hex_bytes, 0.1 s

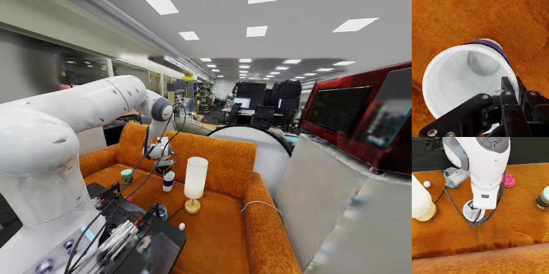R -287 675 785, 3 100 -8, -95 0 -30, 8. Camera 817, 3 35 94, 100 -10 0

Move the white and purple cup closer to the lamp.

86785D7DD82C7F9843FED
